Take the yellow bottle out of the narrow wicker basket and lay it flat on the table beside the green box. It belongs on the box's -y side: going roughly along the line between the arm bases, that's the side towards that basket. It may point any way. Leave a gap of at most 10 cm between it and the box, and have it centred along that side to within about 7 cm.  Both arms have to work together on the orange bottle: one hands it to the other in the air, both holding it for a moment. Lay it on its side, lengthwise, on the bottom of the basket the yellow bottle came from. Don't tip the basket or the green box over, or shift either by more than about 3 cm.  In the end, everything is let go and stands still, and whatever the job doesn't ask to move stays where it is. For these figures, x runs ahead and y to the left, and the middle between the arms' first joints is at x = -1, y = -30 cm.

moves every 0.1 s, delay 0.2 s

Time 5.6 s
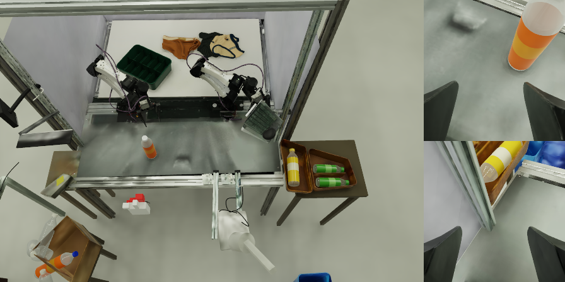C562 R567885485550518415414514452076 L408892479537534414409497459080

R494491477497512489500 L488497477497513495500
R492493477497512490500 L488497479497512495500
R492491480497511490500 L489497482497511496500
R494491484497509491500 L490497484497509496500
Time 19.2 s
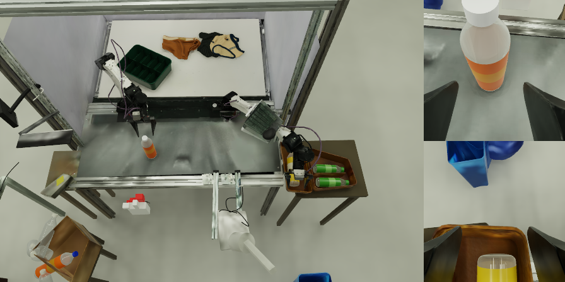C562 R604905391498554416400506506076 L399896461513533406401500486080

R509536534520497496500 L511498479497494499500
R508537534520497497500 L511495480496494498500
R507531527516498498500 L510490484495494498500
R506530526515498498500 L510489485495495498500
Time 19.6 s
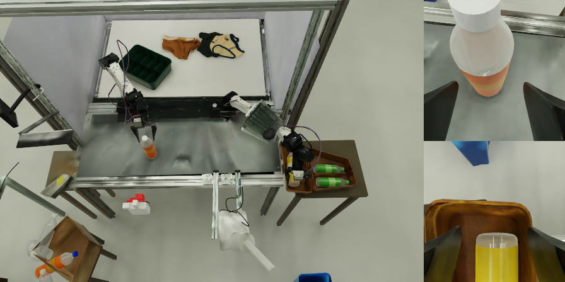C562 R605911398502565424400508504076 L400901456515536408401499484080

R505528524514498498500 L509488486496495498500
R504523522513498498500 L509490486496495498500
R503519521512499498500 L508489487496496499500
R504514519511499498500 L508487487496496498500
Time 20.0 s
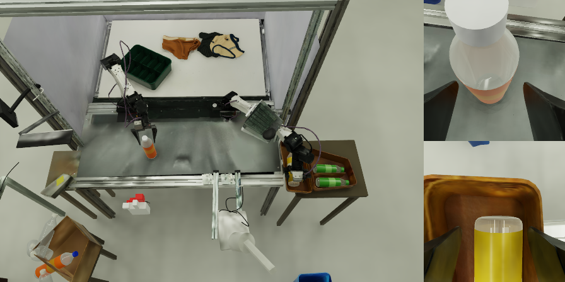C562 R606917403503572431400508504076 L401902453517536408402500482080

R504513518510499498500 L509486488496496499500
R505512516508499498500 L507486488496497498500
R503514517509499499500 L507487489496497499500
R503514517509499499500 L507488489496497499500
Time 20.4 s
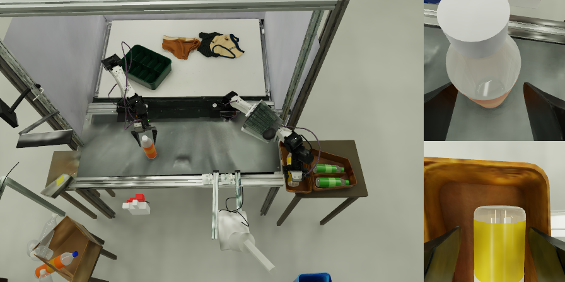C562 R606919406504576435400508504076 L401903451518535408402500481080

R503509515507499498500 L506488489496497499500
R503507512506500498500 L506486490496497499500
R503506510505500498500 L506485492496497499500
R505493506502500497472 L506485493496497499468
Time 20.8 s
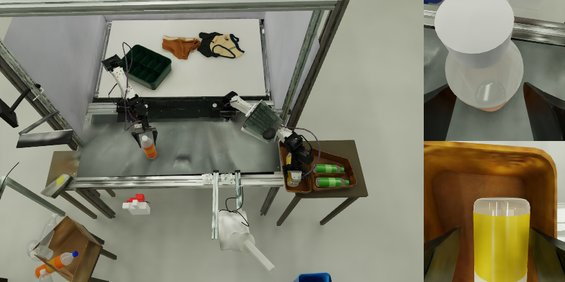C562 R605924409502580440400506505076 L401904450518536408402500480080

R506493505501499497472 L506486494496497499468
R505494505502499497479 L505487494496498499476
R505498506502499497489 L505487494496498499491
R505498506502499498489 L505487494496498499491
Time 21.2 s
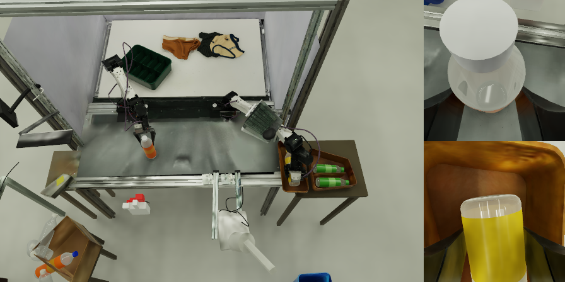C562 R606923409503580440400507505060 L402903450519535408402501480058

R504498505502499498489 L505487494496498499491
R505495505502499497490 L505487494496498499490
R505495505502499497490 L505487494496498499490
R505495505502499497490 L504488495497498499490
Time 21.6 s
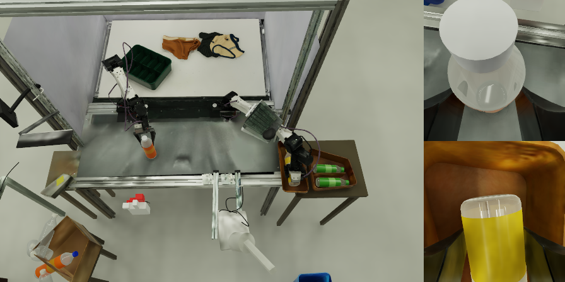C562 R606923409503580440400507505060 L402903450519535408402501480057

R504496505 L504489495497499499490
R504497505 L502494497
R504497505 L500497499
R504497505
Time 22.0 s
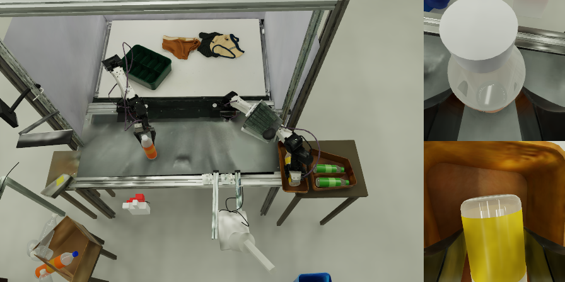C562 R606923409503580440400508505060 L403900448521532408402501478057

R504497505
R504497505
R504497505
R504497505
R503497505
R503498504
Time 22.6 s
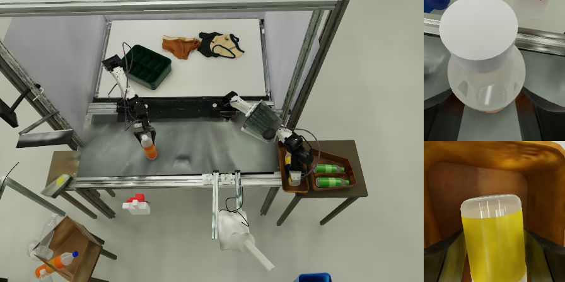C562 R606923410504580441400508504060 L403900448521532408402501478057

R501498503
R501498502
R500498502
R500498501
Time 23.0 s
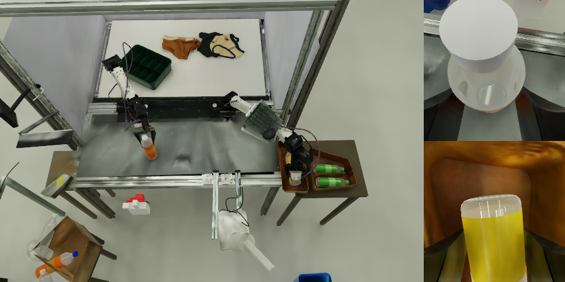C562 R607923410505581441401509504060 L403900448521532408402501478057

hold
hold
hold
R500504502
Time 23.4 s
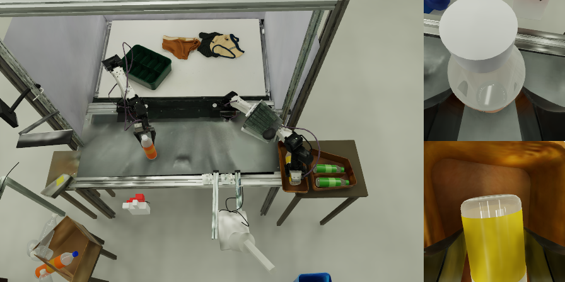C562 R607921410506581441401510504060 L403900448521532407402501478057

R499504502
R500504501
R500504501
hold
hold
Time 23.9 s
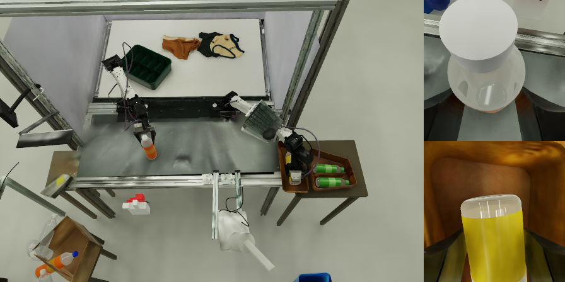C562 R607922411505581442401509504060 L403900448521532407402501478057

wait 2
R501496497499500498490 L503497502501499500490
R501492495499500495490 L506492504501498499490
R502488492499500493490 L511486507501497498490
R502483489498500490490 L514483510501496497490
R505478487498500488490 L518483516503494497490
R505476485497500486490 L521484521505493496490
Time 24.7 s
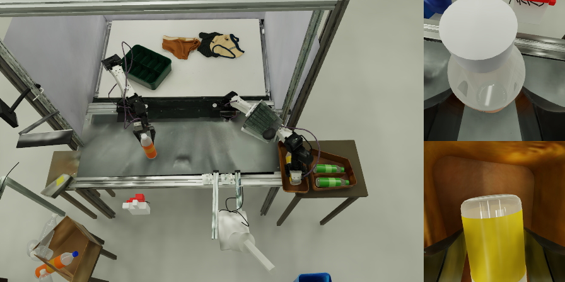C562 R608923411508582443401512503060 L404894448522529407403502477057

R506472483497500484490 L526489529507491495490
R506476484498499484490 L529494535509489494490
R508472484498499483490 L532502540511488493490
R510468484497499481490 L531507542513488493490
